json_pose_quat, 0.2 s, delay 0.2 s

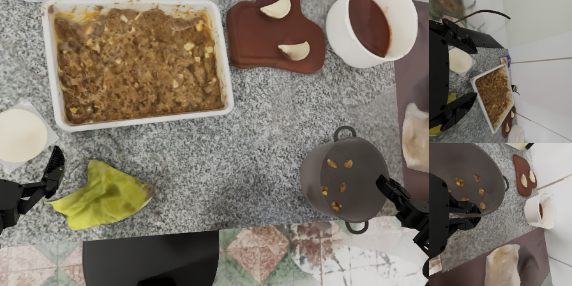R 274 -529 96, 62 -2 -79, -14 -99 -9, 7. L 375 338 197, 79 -21 -57, -24 -97 2, 105. Camera 302 204 852, 9 -31 -95, -3 -95 31
{"right": {"position": [0.274, -0.529, 0.096], "rotation": [0.019, -0.942, 0.082, -0.325], "gripper": 0.007}, "left": {"position": [0.375, 0.338, 0.197], "rotation": [0.064, 0.881, -0.104, 0.457], "gripper": 0.105}}

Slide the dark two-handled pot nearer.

{"right": {"position": [0.292, -0.468, 0.099], "rotation": [0.034, -0.945, 0.023, -0.325], "gripper": 0.000}}
